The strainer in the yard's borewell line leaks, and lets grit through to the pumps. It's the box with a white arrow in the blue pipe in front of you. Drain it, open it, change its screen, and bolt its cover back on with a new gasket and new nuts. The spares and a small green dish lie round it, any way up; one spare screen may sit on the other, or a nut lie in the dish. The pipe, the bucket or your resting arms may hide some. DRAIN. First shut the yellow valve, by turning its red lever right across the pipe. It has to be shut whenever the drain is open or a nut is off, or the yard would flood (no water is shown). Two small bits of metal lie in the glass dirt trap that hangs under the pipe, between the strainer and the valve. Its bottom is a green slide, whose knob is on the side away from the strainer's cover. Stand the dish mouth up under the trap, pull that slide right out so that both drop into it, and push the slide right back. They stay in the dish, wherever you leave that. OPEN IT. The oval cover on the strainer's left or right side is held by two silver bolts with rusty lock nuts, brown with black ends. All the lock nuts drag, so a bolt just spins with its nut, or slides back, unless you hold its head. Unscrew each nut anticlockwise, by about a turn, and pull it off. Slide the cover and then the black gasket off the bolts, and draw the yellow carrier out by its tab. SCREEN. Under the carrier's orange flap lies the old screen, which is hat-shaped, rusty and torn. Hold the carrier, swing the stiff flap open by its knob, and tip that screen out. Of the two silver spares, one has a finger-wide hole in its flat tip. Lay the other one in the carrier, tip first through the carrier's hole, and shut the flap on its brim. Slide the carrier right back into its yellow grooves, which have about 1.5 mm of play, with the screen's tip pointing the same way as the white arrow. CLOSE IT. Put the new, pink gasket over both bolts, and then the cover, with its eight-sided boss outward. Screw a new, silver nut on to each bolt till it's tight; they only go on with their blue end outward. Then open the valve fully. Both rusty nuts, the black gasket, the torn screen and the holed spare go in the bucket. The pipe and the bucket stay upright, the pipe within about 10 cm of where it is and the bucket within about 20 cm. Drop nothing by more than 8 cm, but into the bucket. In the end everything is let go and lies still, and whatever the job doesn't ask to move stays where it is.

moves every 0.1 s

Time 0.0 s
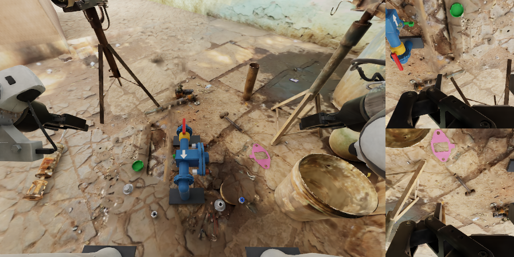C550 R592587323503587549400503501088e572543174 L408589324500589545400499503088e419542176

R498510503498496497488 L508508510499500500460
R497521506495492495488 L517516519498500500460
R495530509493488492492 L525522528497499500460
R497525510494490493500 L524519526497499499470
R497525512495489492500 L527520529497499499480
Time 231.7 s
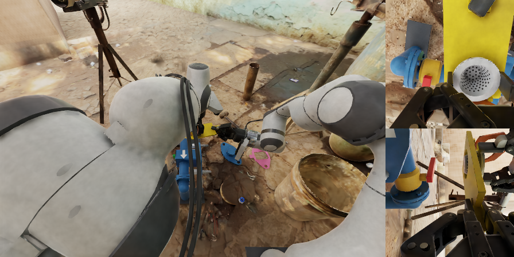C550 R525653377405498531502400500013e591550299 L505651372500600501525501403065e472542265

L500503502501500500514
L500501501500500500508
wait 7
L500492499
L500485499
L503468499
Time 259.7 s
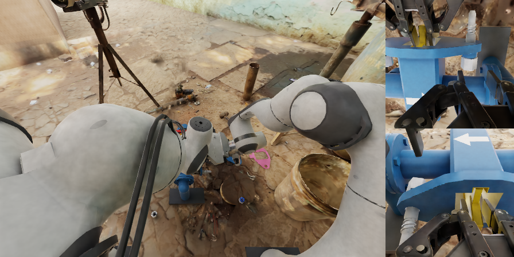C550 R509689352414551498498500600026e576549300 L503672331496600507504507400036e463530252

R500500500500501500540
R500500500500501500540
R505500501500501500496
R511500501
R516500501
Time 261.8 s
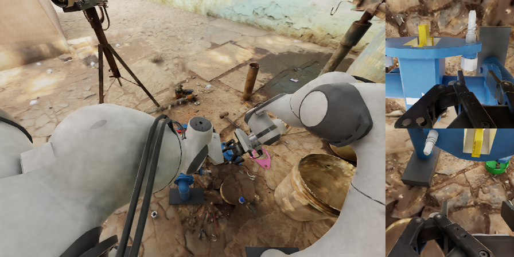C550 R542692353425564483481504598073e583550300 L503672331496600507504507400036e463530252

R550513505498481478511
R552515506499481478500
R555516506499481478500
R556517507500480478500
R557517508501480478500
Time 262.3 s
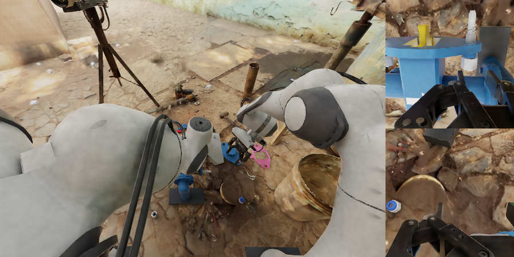C550 R556697354453581465457514589084e576552302 L503672331496600507504507400036e463530252

R557516509502480478500
R558516510504480478500
R559516511506480479500
R559515512507480479500
R560515512508479479500
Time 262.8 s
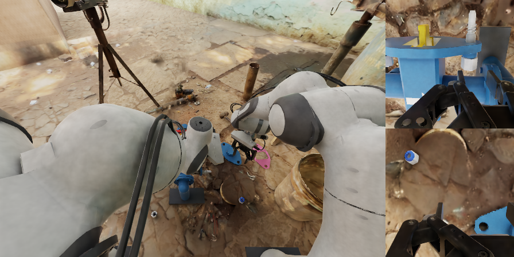C550 R571703356483590460440523576084e569554303 L503672331496600507504507400036e463530252

R560514513509478480500
R560513512510478481500
R560512510510477482500
R560511508511476484500
R560510508511475485500
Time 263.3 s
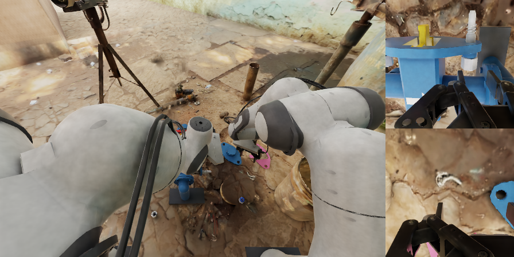C550 R585709359510594468429529564084e563557304 L503672331496600507504507400036e463530252

R559509507511474486500
R559508507511473487500
R555507506510474489500
R550505506509476491500
R544502505507479492500
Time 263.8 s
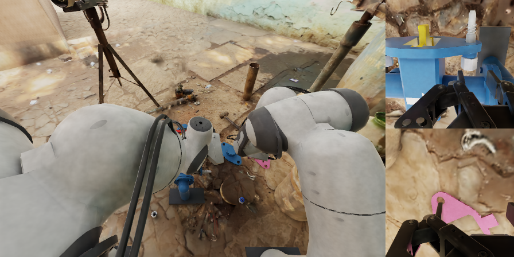C550 R602715362531594488417533544084e559561305 L503672331496600507504507400036e463530252

R534498504505485494500
R529496504504487495500
R526495505504488496500
R526495505504488496500
R526495504504488496500
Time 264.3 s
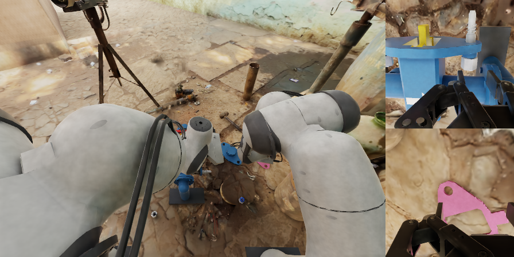C550 R608717363536593496413535536084e558563306 L503672331496600507504507400036e463530252

R525495503503489496500
R524496503503489495500
R523495503503490496500
R521495503503491496500
R518494503511514497500
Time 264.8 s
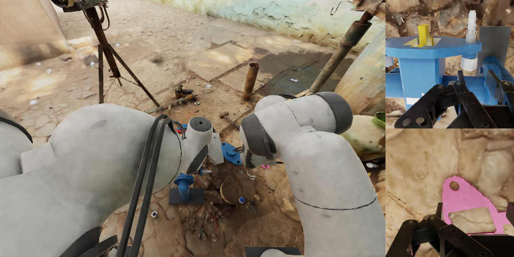C550 R612718363538592501413536533084e556566307 L503672331496600507504507400036e463530252

R516492502519536499500
R514492502527554500500
R512492503530562500500
R512492502531565499500
R514492502531566499500
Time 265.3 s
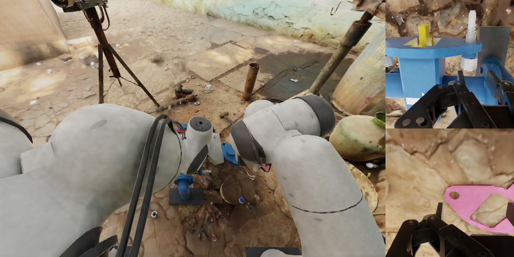C550 R612718364538593503459514590084e550569306 L503672331496600507504507400036e463530252

R515492502522546498500e486506497
R516491503513526498500
R517491503506511498500
R518490504503505498500
R517490504502502498500
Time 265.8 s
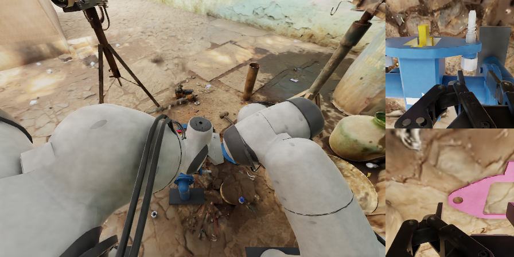C550 R612718363539592503490501599084e546570305 L503672331496600507504507400036e463530252

R515491504
R512492503
R507495502
R502497501
hold
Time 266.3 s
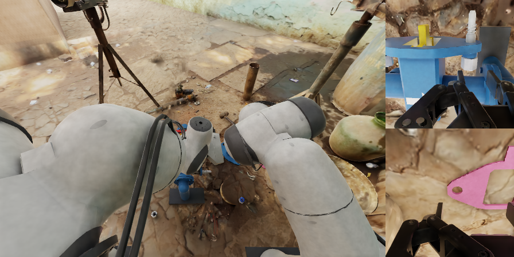C550 R616716364541591504491500600084e547571306 L503672331496600507504507400036e463530252

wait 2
R505512500500497501500
R510522500500497501500
R513530499
R512528500
R511528502
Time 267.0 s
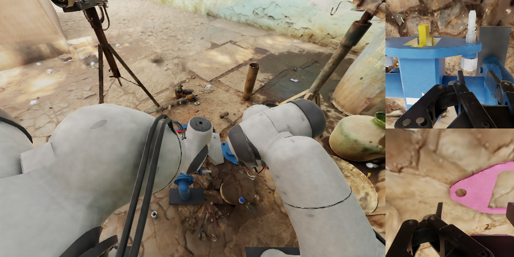C550 R619721363540591504489500599084e550574308 L503672331496600507504507400036e463530252

R508525504
R506524505
R504520505
R504518504
R504517504
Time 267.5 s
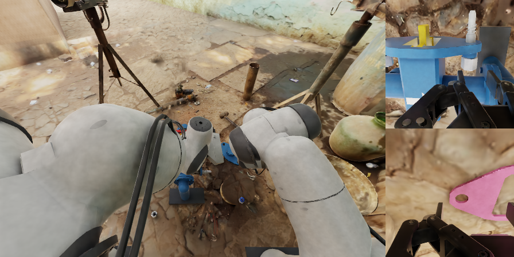C550 R621727363541591505489500599084e552579310 L503672331496600507504507400036e463530252

R504516503
R504517503
R504517503
R503515502
R502512502
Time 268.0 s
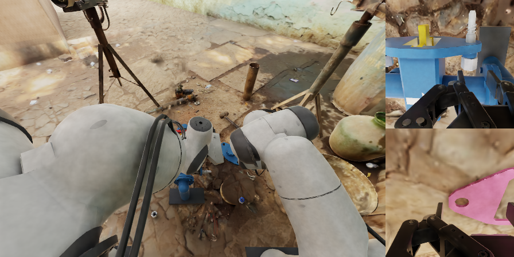C550 R623730364541591505489500599084e554581311 L503672331496600507504507400036e463530252

R501510502
R500508502
R500508502
R500507501
R501505500
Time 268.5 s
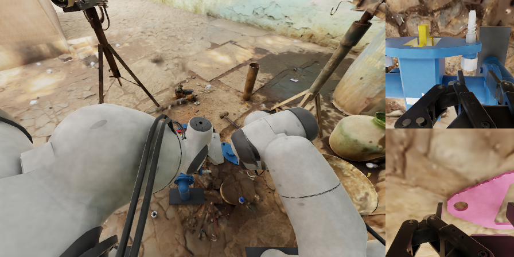C550 R623732364540591505489500599084e555583312 L503672331496600507504507400036e463530252

R501503500
hold
R499499500499499500460
R499499500499499500460
R499499499500500500460
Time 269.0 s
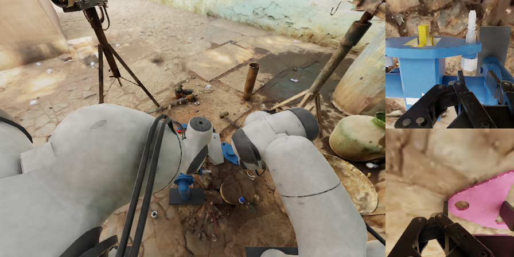C550 R623732365540591505488500599070e555583312 L503672331496600507504507400036e463530252

R498499497499500500460
R498499496499500500460
R498499496499500500460
R498499496
R498499496
R498499496
R498499496
R498499496
R498499496
R498499496
R498499496
R498499496
R498499496
R498499496
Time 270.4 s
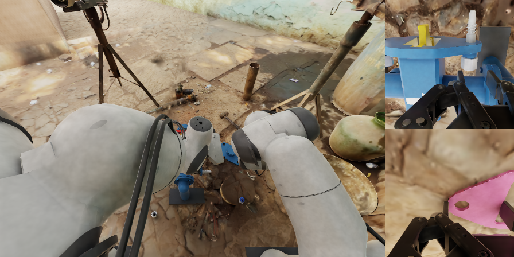C550 R623732365540591505487500599070e555583312 L503672331496600507504507400036e463530252

R499499497
R500499498
hold
hold
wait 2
R501482500
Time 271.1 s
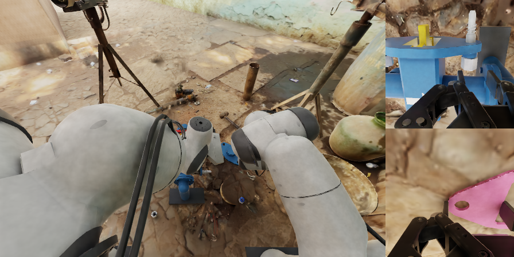C550 R622731364540591505487500599070e555581311 L503672331496600507504507400036e463530252

R501464500
R490451498497502504490
R478442496495504508490
R464450494493505513490
R456460491491506516490
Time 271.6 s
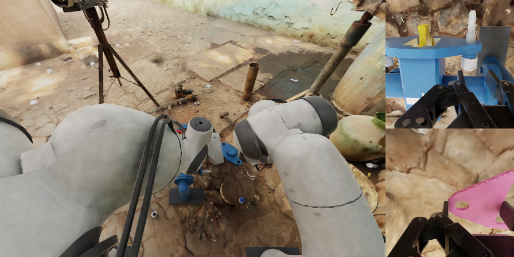C550 R618720361536593498490506599070e554570308 L503672331496600507504507400036e463530252

R460471491492505515490
R459479492493505516490
R459483492494505517490
R463486494495505516490
R463483496496505518490
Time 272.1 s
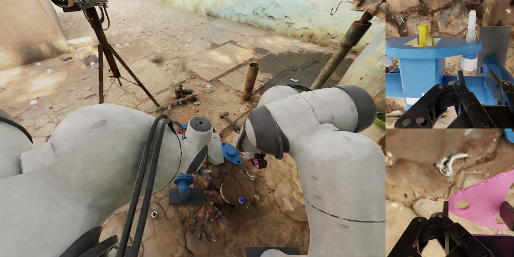C550 R600712354516597482494519598070e558557303 L503672331496600507504507400036e463530252

R461480496497506520490
R464481498498506519490
R463478498500506521490
R461477497500506522490
R466479498501506520490
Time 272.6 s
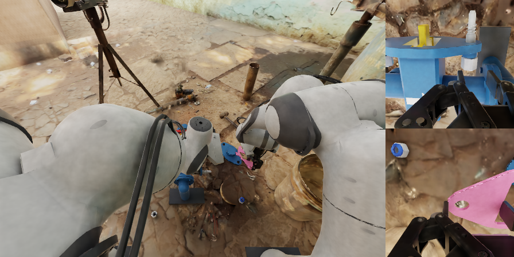C550 R585707349492596475493525597070e566549299 L503672331496600507504507400036e463530252

R465478498502506520490
R464476497502506522490
R468479498502506519490
R468477498503506520490
R466476498503506521490
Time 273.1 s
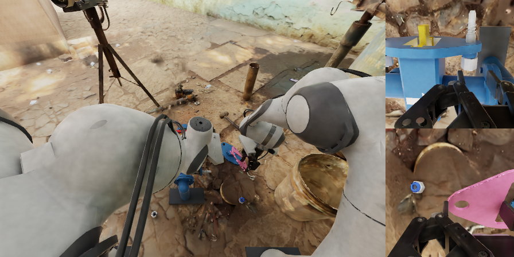C550 R573701344471592473491525596070e572544296 L503672331496600507504507400036e463530252

R471479500503506519490
R470479500504507520490
R467478499504507522490
R473482501504507518490
R472482501504507519490
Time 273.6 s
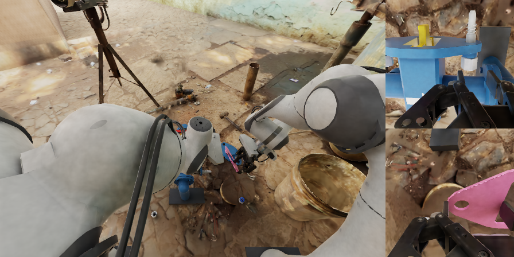C550 R558693338446580474487523597070e578541293 L503672331496600507504507400036e463530252

R468482502505508521490
R474485505504507517490
R472488505505508519490
R468490505506508521490
R465497506508509523490
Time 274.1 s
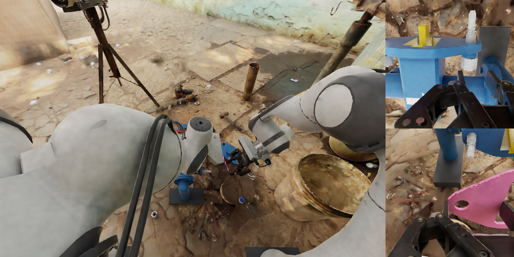C550 R545688334427565478485516598070e581541292 L503672331496600507504507400036e463530252

R469505508508509521490
R475512510507509518490
R481516513507509515490
R486517516506509512490
R490516518505508510490
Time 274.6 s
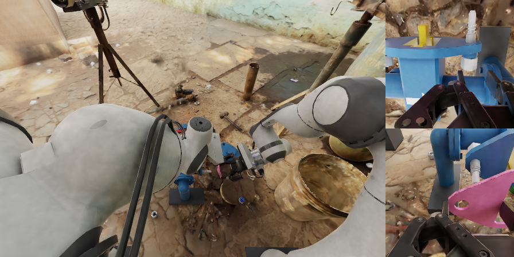C550 R534689331414549486487506599070e585545296 L503672331496600507504507400036e463530252

R493514520505508508490
R495513522504508507490
R496512522504508506490
R496512522504507506490
R496513521503507506490
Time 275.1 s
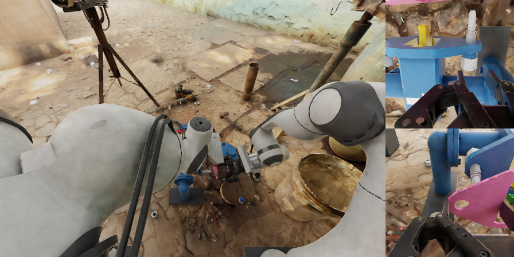C550 R530691331410543489488502599070e587549299 L503672331496600507504507400036e463530252

R498512521503507504490
R501511521502507503490
R504510520501507502490
R505508520501507501490
R505508520501507501490
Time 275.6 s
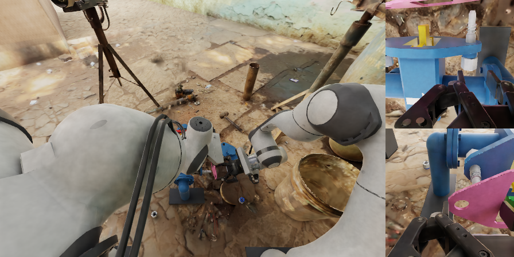C550 R529692332409540490490500599070e588552301 L503672331496600507504507400036e463530252

R505508520501507501490
R505508516501505500490
R504507511501503500490
R502505505
R500503502
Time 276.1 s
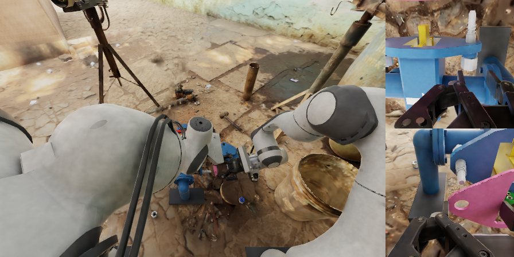C550 R530694336408539496495499600070e590554302 L503672331496600507504507400036e463530252

hold
hold
hold
hold
hold
R496493498501502498490 L499513500
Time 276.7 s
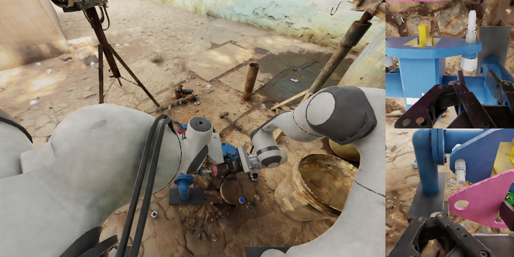C550 R530694337408539496495499600070e590554302 L503672331496600507504507400036e463530252

R491485498502503498490 L499525501
R488484497501503499490 L499533502
R487485494 L498537504
R492489494 L498536506
R496493494 L499534507
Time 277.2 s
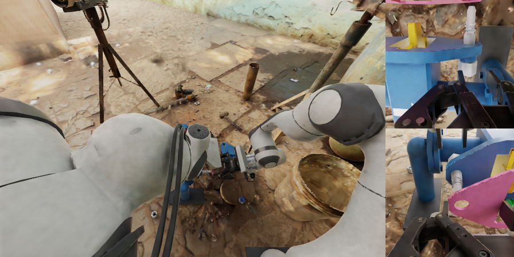C550 R526691337408539499498498600070e589552301 L502681330496600506505507400036e467533255

R499495494 L501531508
R500496495 L503529509
R500497496 L502525507
R500497497 L501519505
R500498499 L500515504
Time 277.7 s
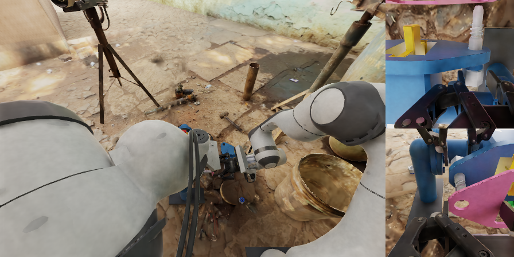C550 R525690336408540499498498600070e588550300 L503687332497600507504507400036e471537258

L500511503
L500510503
R502502500 L500509503
R502502500 L500509503
L500509503
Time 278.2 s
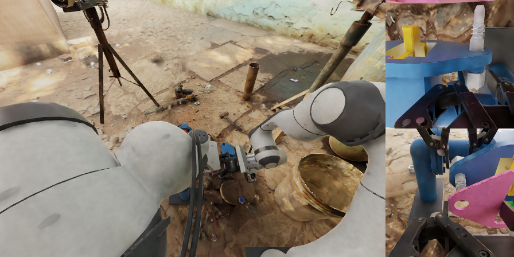C550 R526690336409541499498498600070e588549299 L502689332497600507504507400036e472538258

L500507502
L501504501500501500464
L502500500500501500464
L503498500500500499467
L503497500500500499470
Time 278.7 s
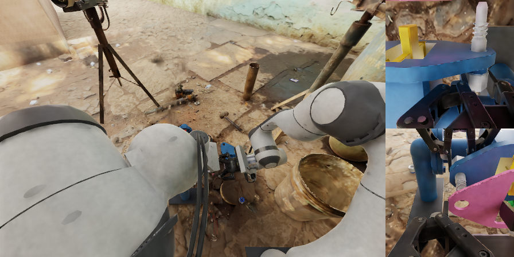C550 R526690336409541499498498600070e587549299 L502691332496600507503507400030e474540259

L502497500500500499470
L502497500500500499470
L502497500
L502497500
L502497500
L502497500
R497500501 L502497500
R494500501 L502497500
R491500501 L502497500
R489499501 L502497500
R488499501 L502497500
R488499502 L502497500
R487499502 L502497500
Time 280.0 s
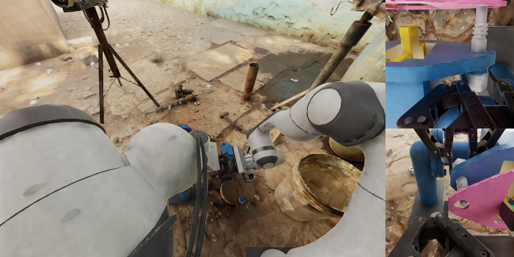C550 R523690335408540499498498600070e586550300 L502691332496600506503507400030e473540259

R487500502 L502497500
R490500502 L502497500
R494501502 L502497500
R497501502 L502497500
R498502502 L502497500
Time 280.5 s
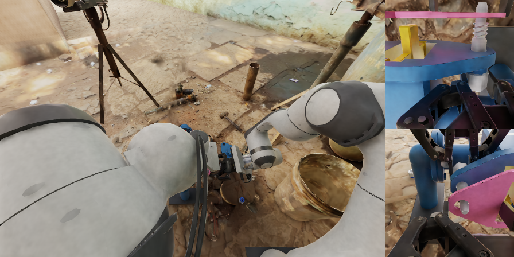C550 R520689335408540498498498600070e585550300 L502691332496600506503507400030e473540259

R498502502 L502498500
R498502502 L502498500
R498502502 L502498500
R499501502 L502498500
R500501502 L502498500
R501500502 L502498500
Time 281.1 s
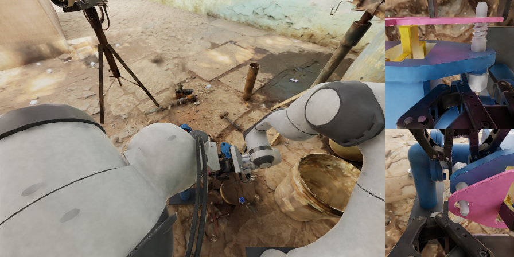C550 R520690336409541498498498600070e585550300 L502690332496600506503507400030e473540259

R502500501 L502498500
L502498500
L502498500
L502498500
L502498500
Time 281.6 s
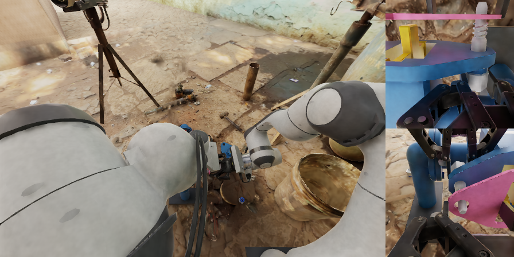C550 R520690336408540499498498600070e586550300 L502690332496600506503507400030e473540259

L502498500
L502498500
L502498500
L502498500
L502498500
R497500500 L502498500
R494501500501499499490 L502498500
R492501501 L502498500
R493501501 L502498500
R495502501 L502498500
R497502501 L502498500
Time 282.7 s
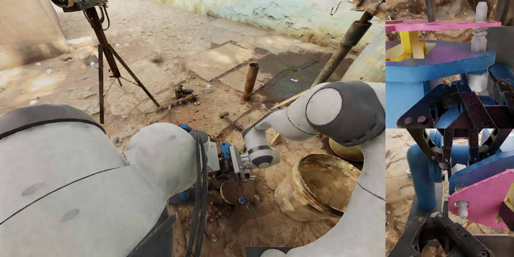C550 R518690336409540499497497600070e585550300 L502690332496600506503507400030e473540259

R497502501 L502498500
R497502501 L502498500
R498502501 L502498500
R498502501 L502498500
R498501500 L502498500
L502498500
L502498500
